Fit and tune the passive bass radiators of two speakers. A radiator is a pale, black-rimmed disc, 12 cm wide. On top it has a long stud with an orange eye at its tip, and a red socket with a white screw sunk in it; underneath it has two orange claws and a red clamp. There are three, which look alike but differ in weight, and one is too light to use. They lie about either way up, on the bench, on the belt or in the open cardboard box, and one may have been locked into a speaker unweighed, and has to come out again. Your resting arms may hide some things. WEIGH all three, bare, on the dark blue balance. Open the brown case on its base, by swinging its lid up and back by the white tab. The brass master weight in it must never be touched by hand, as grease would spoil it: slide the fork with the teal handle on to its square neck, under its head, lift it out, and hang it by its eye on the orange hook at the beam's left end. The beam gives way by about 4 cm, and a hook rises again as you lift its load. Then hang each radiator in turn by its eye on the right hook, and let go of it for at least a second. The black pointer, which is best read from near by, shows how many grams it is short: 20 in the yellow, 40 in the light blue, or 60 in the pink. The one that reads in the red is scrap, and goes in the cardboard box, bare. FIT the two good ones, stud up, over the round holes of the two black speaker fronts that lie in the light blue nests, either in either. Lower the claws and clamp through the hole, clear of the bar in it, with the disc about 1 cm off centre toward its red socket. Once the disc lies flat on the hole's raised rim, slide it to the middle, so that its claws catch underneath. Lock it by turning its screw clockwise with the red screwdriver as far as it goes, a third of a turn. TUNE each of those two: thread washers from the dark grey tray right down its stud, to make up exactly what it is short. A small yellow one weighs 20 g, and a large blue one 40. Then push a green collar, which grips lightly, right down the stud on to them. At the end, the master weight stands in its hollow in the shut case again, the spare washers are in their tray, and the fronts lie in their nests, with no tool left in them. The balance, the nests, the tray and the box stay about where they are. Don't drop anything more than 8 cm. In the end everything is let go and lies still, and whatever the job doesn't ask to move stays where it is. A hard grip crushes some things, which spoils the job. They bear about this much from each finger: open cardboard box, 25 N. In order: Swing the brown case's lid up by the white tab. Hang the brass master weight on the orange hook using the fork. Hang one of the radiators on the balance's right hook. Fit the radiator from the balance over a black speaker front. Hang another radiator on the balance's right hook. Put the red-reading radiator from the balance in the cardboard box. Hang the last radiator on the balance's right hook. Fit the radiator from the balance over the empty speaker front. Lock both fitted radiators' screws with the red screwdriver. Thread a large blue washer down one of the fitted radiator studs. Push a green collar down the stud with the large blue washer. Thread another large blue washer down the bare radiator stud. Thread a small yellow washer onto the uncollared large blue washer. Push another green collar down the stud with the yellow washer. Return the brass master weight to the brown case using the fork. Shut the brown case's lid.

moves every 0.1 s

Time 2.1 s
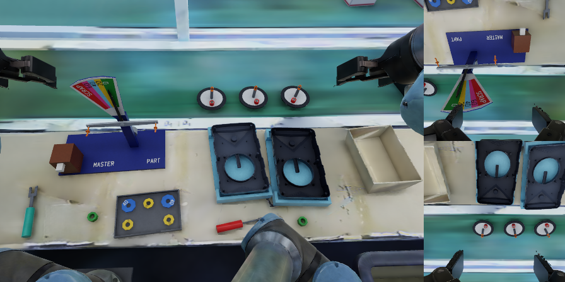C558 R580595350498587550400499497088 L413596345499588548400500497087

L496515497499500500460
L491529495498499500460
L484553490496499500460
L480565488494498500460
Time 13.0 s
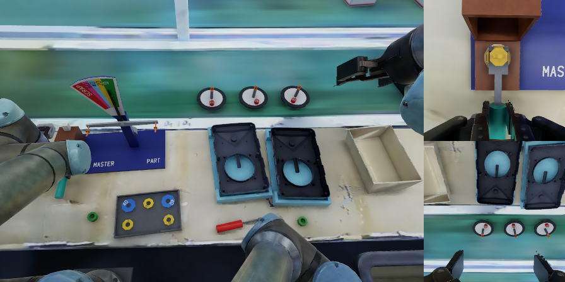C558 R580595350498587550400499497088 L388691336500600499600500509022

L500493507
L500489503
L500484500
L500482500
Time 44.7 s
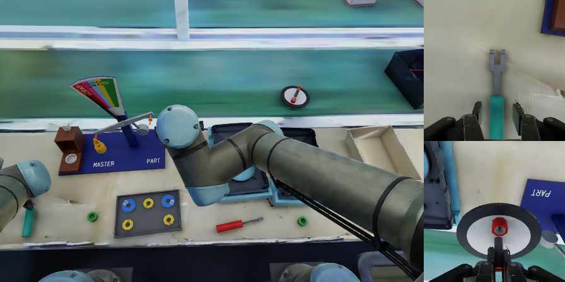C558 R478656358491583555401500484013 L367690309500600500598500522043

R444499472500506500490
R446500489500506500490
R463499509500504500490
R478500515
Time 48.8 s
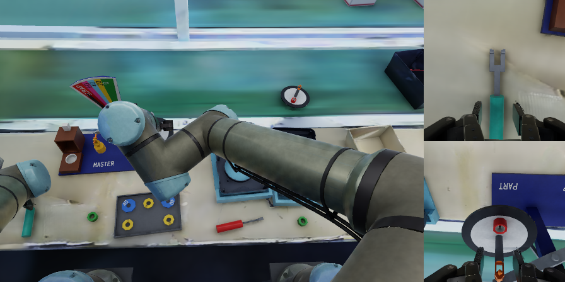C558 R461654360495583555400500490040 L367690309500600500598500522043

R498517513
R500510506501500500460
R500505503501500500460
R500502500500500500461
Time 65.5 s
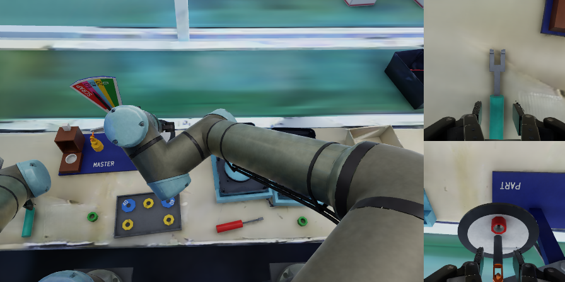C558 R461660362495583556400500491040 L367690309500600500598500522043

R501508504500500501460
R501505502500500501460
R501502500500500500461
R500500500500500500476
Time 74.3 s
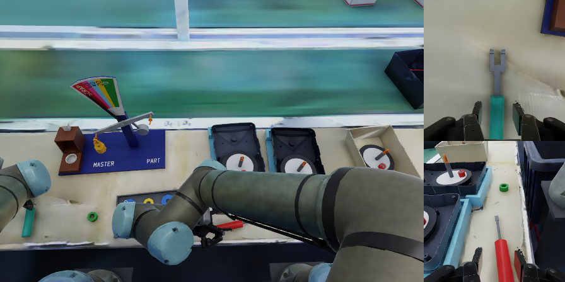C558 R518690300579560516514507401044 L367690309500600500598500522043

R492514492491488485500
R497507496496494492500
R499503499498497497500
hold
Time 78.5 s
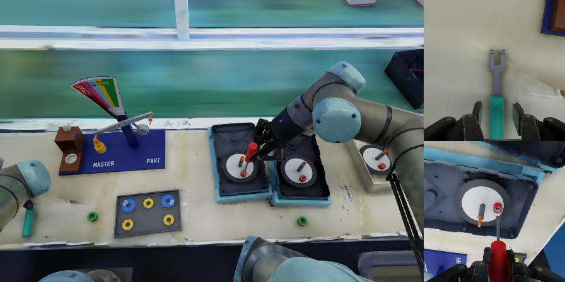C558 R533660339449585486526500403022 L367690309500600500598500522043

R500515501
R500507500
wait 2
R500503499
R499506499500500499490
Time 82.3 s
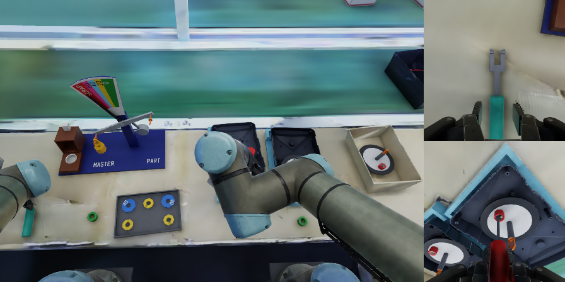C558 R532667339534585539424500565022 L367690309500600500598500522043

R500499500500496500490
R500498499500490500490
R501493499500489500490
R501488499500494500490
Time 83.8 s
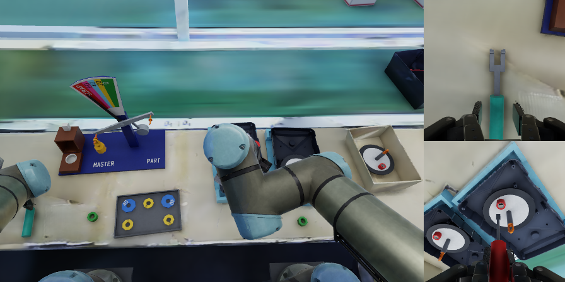C558 R534656339532586541420501560022 L367690309500600500598500522043

R553489495501525498490
R571500493501534498490
R574502492501536498490
R574503492501536499490
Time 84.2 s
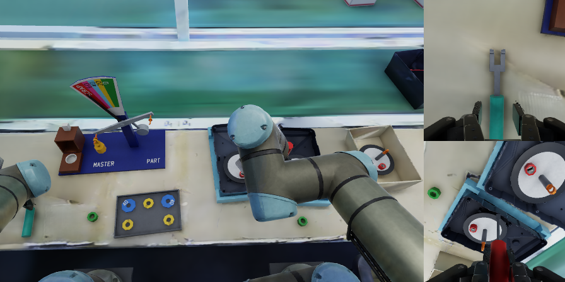C558 R558655337547584526450501587022 L367690309500600500598500522043

R573503491501535498490
R560506493501528499490
R548509495501523498490
R525516498500512499490
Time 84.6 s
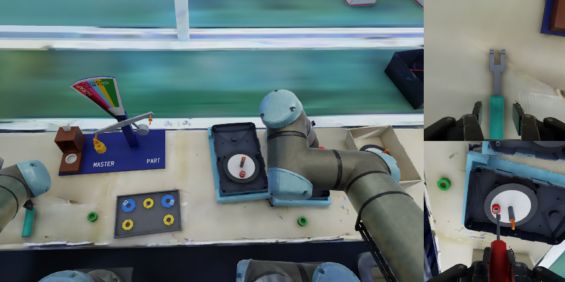C558 R578658335555583510482500598022 L367690309500600500598500522043

R513521498500506499490
R502515499
R501507500
hold
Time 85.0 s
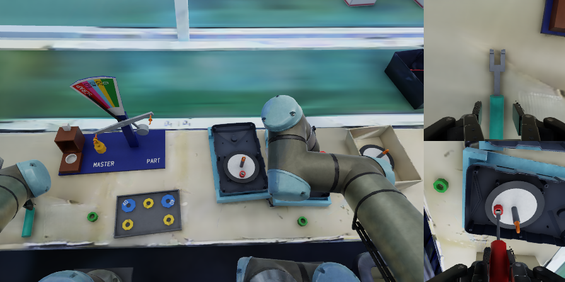C558 R580662335555583508485500599022 L367690309500600500598500522043

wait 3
R500502500
R500505500
R500508500
R500509500
R500508499
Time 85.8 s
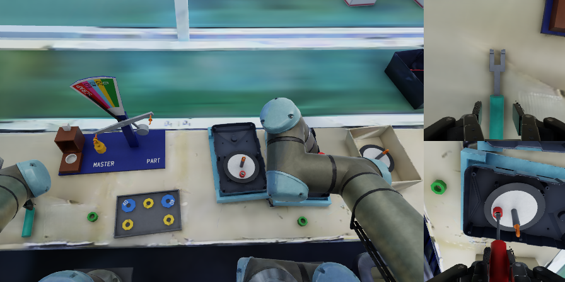C558 R580665335555583508485500599022 L367690309500600500598500522043

R500508499500501500490
R500505499500507500490
R500503500500512500490
R500500501500522500490
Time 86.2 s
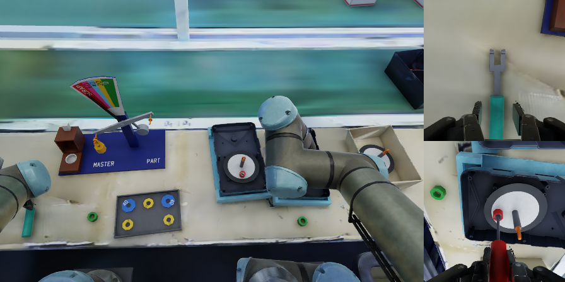C558 R580666335556583503495500600022 L367690309500600500598500522043

R500500501500528500490
R500500501500534500490
R500500501500535500490
R501500501500535500490
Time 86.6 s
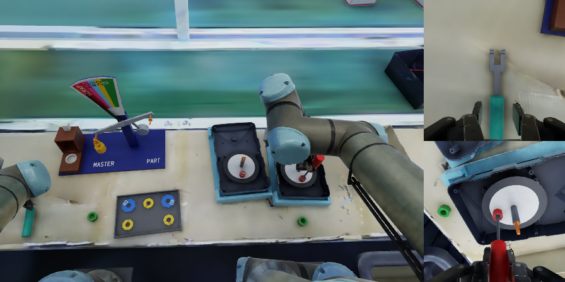C558 R580666335553583483529500596022 L367690309500600500598500522043

R501500501500536500490
R500501500500536500490
R500501500500536500490
R500501500500535500490
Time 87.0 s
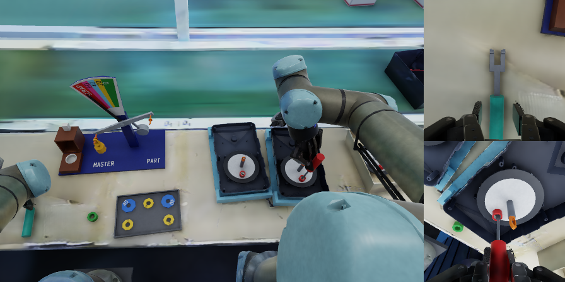C558 R580666336539583460572500570022 L367690309500600500598500522043

R500500500500536500490
R500500500500536500490
R500500500500536500490
R501501500500535500490
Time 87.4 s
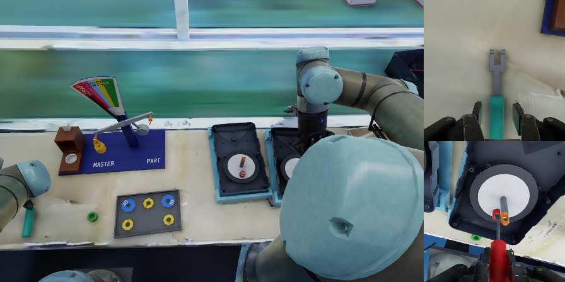C558 R581666336518583447595500532022 L367690309500600500598500522043

R501500500501536500490
R501500500501536500490
R500500500500536500490
R500501500500536500490
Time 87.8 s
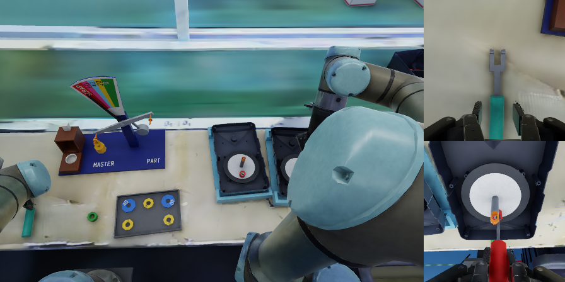C558 R581666336496583444600500493022 L367690309500600500598500522043

R500500500500536500490
R500500500500535500490
R500500500500534500490
R500500500500529500490
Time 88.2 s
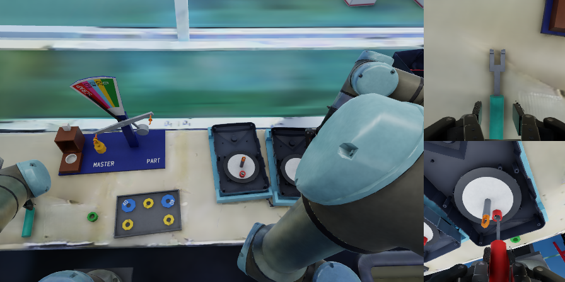C558 R581666336473583451587499451022 L367690309500600500598500522043

R500500500501525500490
R500500500501520500490
R500500500501518500490
R500500500500511500490
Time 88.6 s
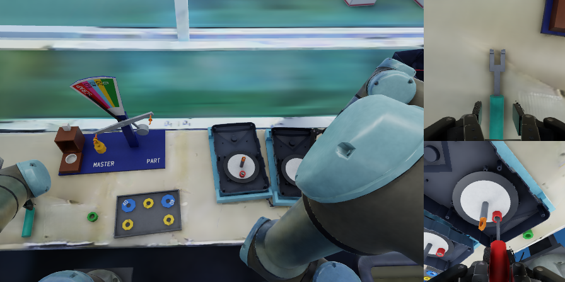C558 R581666336460583462569500428022 L367690309500600500598500522043

R500500500500505500490
R500499499500495500490
R500498499500489500490
R500493499500489500490
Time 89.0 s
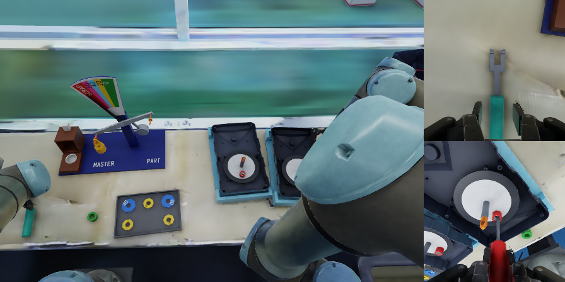C558 R581666335462583459573500432022 L367690309500600500598500522043

R500489500500495500490
R500484500
R500482500
R500488500
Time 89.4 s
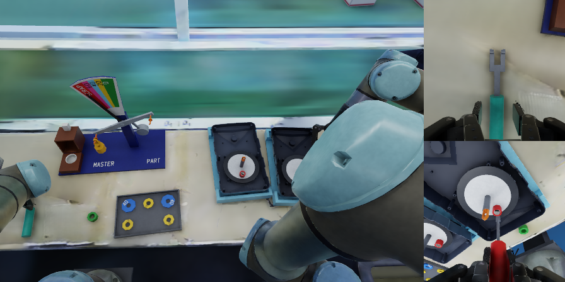C558 R581661335463583458575500433022 L367690309500600500598500522043

R500495500
hold
hold
R495489498501500498490
R491478497502501496490
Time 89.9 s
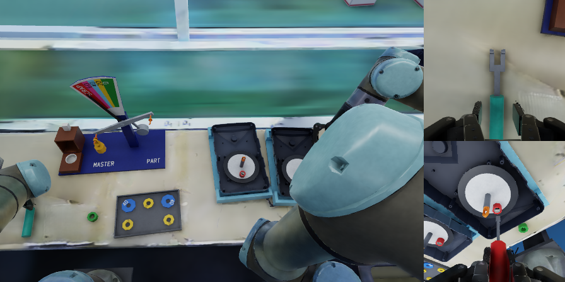C558 R580658335464584459574499433022 L367690309500600500598500522043

R471482489508505485490
R455494484513508477490
R439505477517510469490
R439506477517510469490
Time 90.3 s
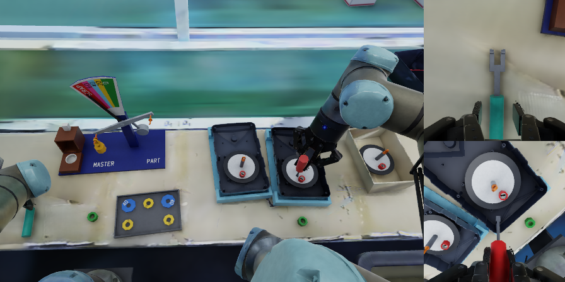C558 R564656329487596477566491426022 L367690309500600500598500522043

R439510475518511468490
R441511476518511469490
R446518475518511468490
R451523474518511468490
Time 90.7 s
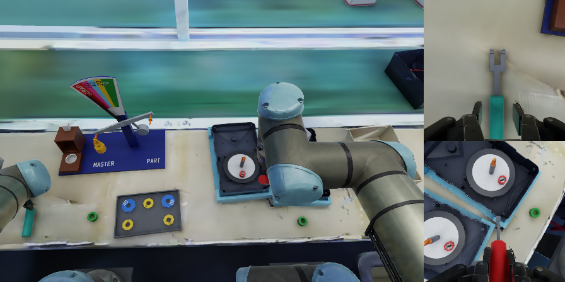C558 R544661319524597499550487415022 L367690309500600500598500522043

R459534472518511468490
R463540472517511468490
R470548471517511468490
R473552470517511468490
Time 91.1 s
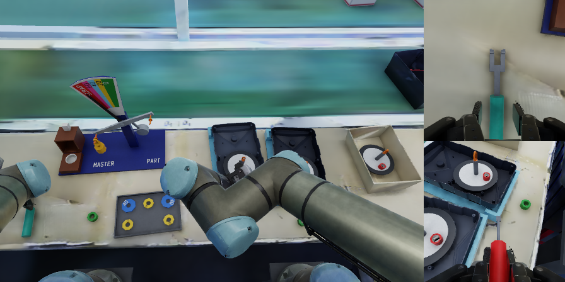C558 R532675308560579514533491406022 L367690309500600500598500522043

R477550472516509471490
R479546475515508474490
R487538484510505483490
R493534491505503491490
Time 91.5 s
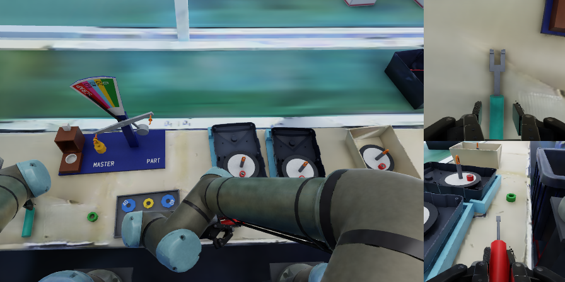C558 R525691300581556519523500403022 L367690309500600500598500522043

R499524498
R499518499
R500508500500500500520
R501504499500500499520
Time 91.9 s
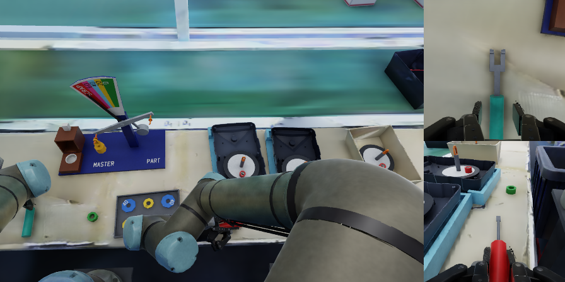C558 R525697300581555519523500403026 L367690309500600500598500522043

R501501499500500499520
R501500499500500500513
hold
hold
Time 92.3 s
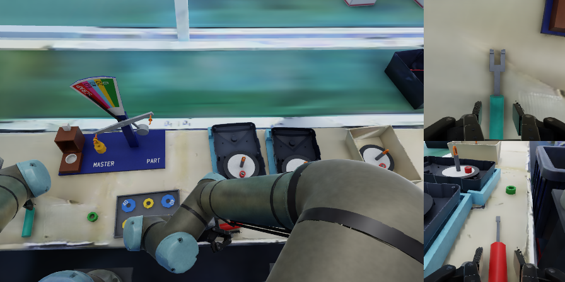C558 R525697300581555519523500403042 L367690309500600500598500522043

hold
hold
R499486501
R497472501499499501500
R477472509493490509510
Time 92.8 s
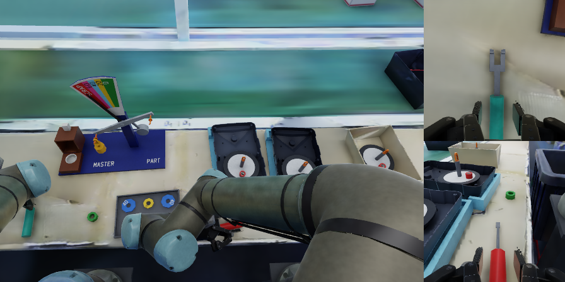C558 R524691300581556519524499403043 L367690309500600500598500522043

R460485515486481517510
R445497520481474523510
R444500520481473524500
R444502520481473524500
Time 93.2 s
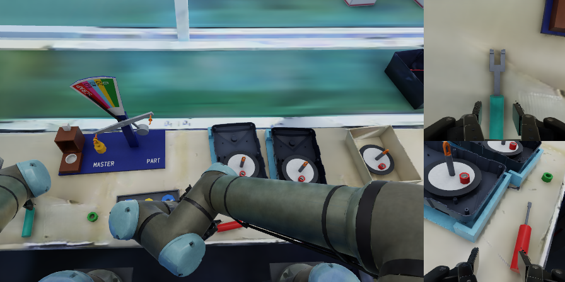C558 R506689306556579525553488416053 L367690309500600500598500522043

R445502520481473524500
R444502519481474523500
R443501520481473524500
R444501519481474523500
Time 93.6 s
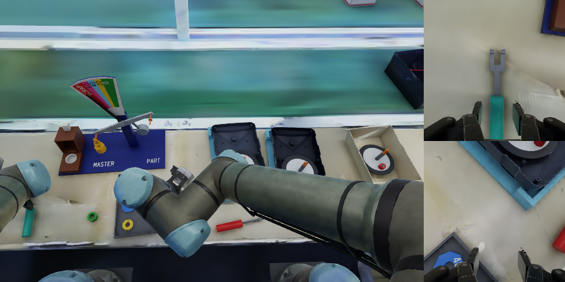C558 R486690312524596516581490442053 L367690309500600500598500522043

R448501518482475522500
R458501514486481517500
R468501511490485513500
R484500506495492507500
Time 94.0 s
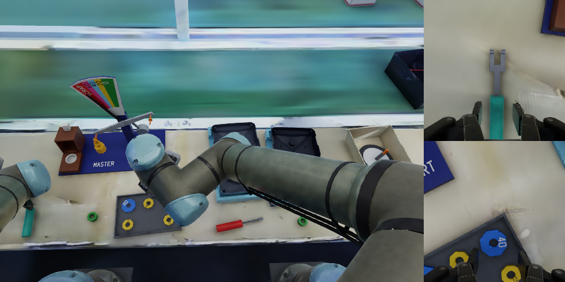C558 R471691317502600501593499463053 L367690309500600500598500522043

R493500504498496503500
hold
hold
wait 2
R500510500
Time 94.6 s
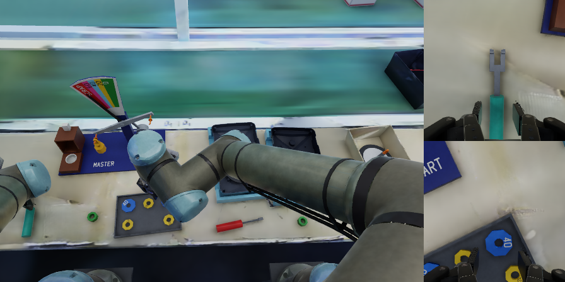C558 R470691317500600500594500465053 L367690309500600500598500522043

R500520499
R500523498
R500517498
R500512499
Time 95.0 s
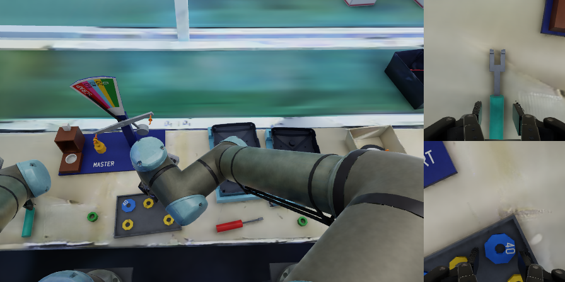C558 R470698317500600500594500465053 L367690309500600500598500522043

R500510499
R500506499500500500460
R501502499500500500460
R501500499500500500460
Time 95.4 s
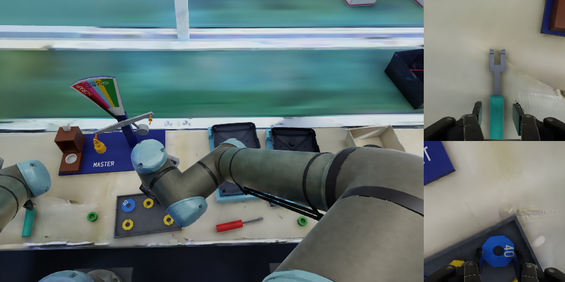C558 R470699317500600500594500465042 L367690309500600500598500522043

R501500499500500500460
R501500499500500500460
R501500499500500500460
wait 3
R505487501
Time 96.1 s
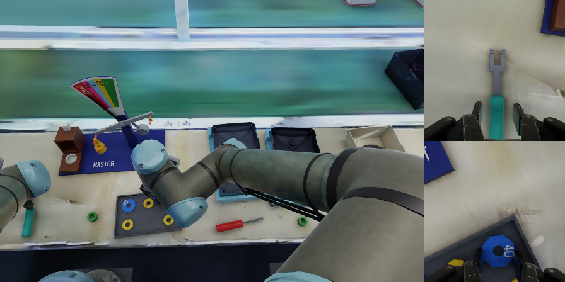C558 R471699317500600500594500465042 L367690309500600500598500522043

R509474502
R533466507500499500490
R553468512
R572471515500497500490
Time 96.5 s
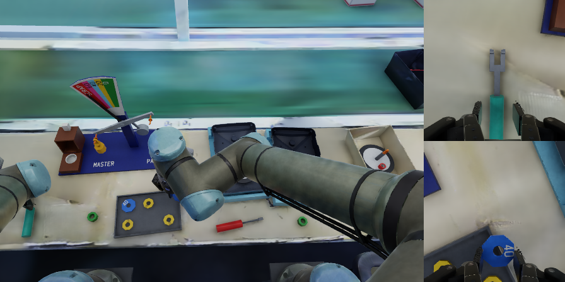C558 R484689320501600500594499466042 L367690309500600500598500522043

R574472515
R576473514500497500490
R576474514500498500490
R577476515500497500490
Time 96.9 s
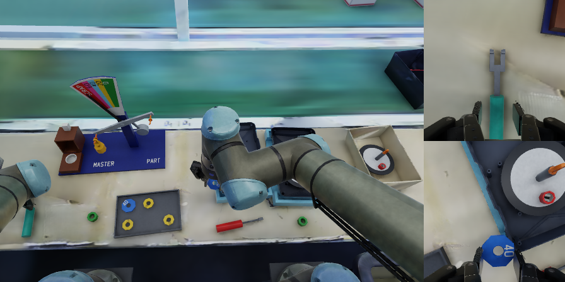C558 R511679326501600500595499469042 L367690309500600500598500522043

R577478515
R578480515500497500490
R578482515
R579485515500497500490
